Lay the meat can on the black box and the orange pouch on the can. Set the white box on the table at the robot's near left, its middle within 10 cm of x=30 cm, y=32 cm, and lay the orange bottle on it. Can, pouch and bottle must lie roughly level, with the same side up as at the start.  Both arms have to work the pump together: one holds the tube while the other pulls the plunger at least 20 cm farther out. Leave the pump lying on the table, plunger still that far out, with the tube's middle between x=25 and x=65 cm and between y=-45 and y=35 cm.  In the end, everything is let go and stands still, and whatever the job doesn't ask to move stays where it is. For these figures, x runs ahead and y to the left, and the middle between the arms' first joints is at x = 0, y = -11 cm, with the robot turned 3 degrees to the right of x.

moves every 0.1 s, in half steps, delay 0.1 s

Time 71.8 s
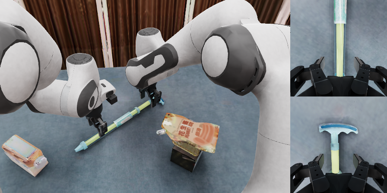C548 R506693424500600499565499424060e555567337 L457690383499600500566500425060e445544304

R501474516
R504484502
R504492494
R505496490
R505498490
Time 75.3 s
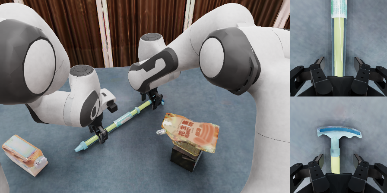C548 R507700424499600499566499424060e554570340 L457700381499600500566500425060e447548312

R499508514 L505506508
R499504508 L506502506
L504498502
hold
R500496498 L498496498
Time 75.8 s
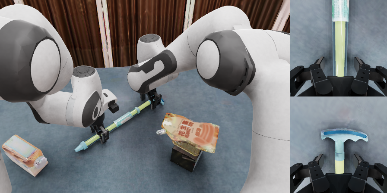C548 R507702426500600500565500424060e554572341 L458701383499600500566500425060e447549313

R500496496 L498496498
R500496496 L498496498
R500496496 L498496498
R500496496 L498496498
R502496496 L498496498
R502496496 L498496498
R502496496 L498496498
R502496496 L498496496
R502496496 L500496496
R502496496 L500496496
R502498496 L500496496
R502498494 L500498496
R502500494 L498498496
R502500494 L498500494
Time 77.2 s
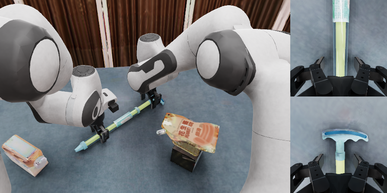C548 R507701426500600500565500424060e554572341 L458701383500600500566500425060e447549313

R502500496 L498500494
L498500494
hold
hold
hold
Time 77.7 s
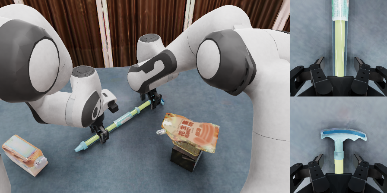C548 R507701425500600500565500424060e554571341 L457701382500600500566500425060e447549313

hold
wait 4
R498500500500500500460 L500500502500500500460
R498500500500500500460 L500500502500500500460
R498500500500500500460 L500500502500500500460
R498500500500500500460 L500500502500500500460
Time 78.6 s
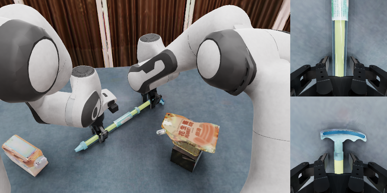C548 R507701425500600500565500424028e554571341 L457701382500600500566500425029e447549313

R498500500500500500472 L500500502500500500471
R498500500500500500481 L500502502500500500475
R498500500500500500483 L502502502500502500475
R498500500500500500483 L502502502500502500475
R498500500500500500483
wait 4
R506470506 L502470502
R515440515 L502438500
R532442528 L502440500
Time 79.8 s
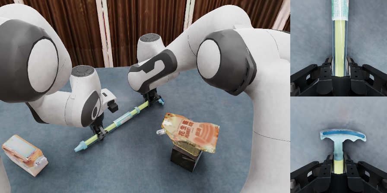C548 R507700426500600500565500424017e554571340 L457700382500600500566500425026e447548312

R547452542 L500450498
R558474552 L498470494
R564496559 L495488490
R564506561 L493498487
R563512565498496504490 L491502487
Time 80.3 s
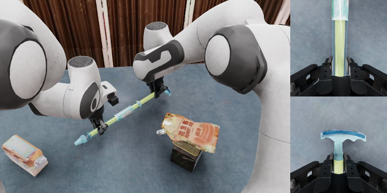C548 R516692432502600501564500423017e558569339 L459693384501600501565500424026e446545307

R561512567498496504490 L491502487
R561512569498496504490 L491500491
R559510570498496506490 L492498493
R559510570498496506490 L494496498
R559510570498496506490 L496496500
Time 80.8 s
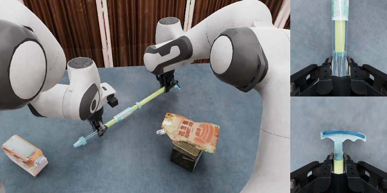C548 R527692441502600501564499423017e561573342 L458693382500600499565500424026e446545307

R561510571498496504490
R561510571
R561512571
R561512569
R563512569498498506490
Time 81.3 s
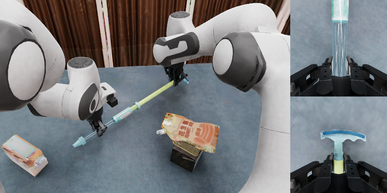C548 R538692450502600501564499423017e564578346 L458693382500600500565500424026e446545306

R563514567498498506490
R563514567498498506490
R561522567 L500510502
R557528564 L500516502
R541542549 L500530502
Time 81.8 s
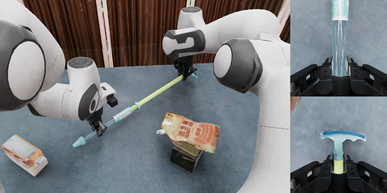C548 R549693460502600501564499423017e567586349 L457693382499600499565500424026e446545307

R525552536 L502542504
R512552525 L503546508
R505546520 L503544512
R505534520 L505538514
R502524522 L507530517
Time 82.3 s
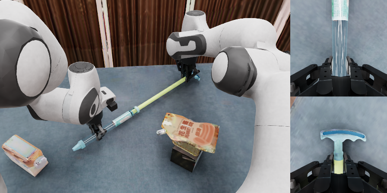C548 R551700461501600499564498423017e568592352 L457697380499600498566499425026e446546309

R502516522504498502540 L507524517504500498535
R503512520504498502540 L507520517504500496535
R503510520504498502540 L507518517502500496535
R503510520502498502534 L509516517502500496526
R501512518502498502521 L509516517502500496515
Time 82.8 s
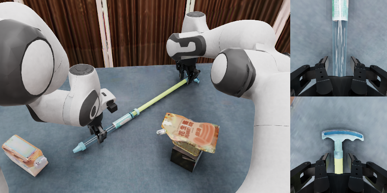C548 R552700462501600499564499423052e568594352 L457698380499600498566500425057e447547310

R501514516502498502508 L509516517
R499514512 L509514517
R497510510 L509512515
R497506508 L507508511
R500500504 L505502508
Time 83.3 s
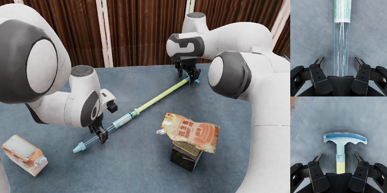C548 R552702464500600500564499424060e567596353 L457701382500600499566500425060e447548312

L504498504
R502496498 L502496500
R502496498 L500496498
R500480496 L500480496
R500464496 L498462496
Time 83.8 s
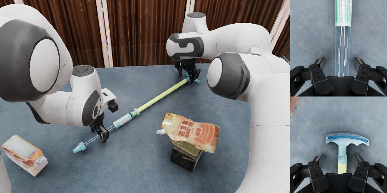C548 R552702465500600500565500424060e567596353 L458701383500600499566499425060e447549313

R500426496 L498424496
R501394492 L499388492
R501378486 L497370490
R501376482 L493364487
R500414478 L489402483
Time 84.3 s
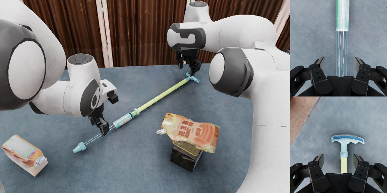C548 R552686467500600502565502424060e566591352 L459686385502600500566498425060e445544304

R498454478 L487442481
R498488476494498500500 L485476479500500506500
R498506476494498502500 L484496477497500508500
R498508476494500502500 L484502475497500508500
R499504480 L483500479497500508500
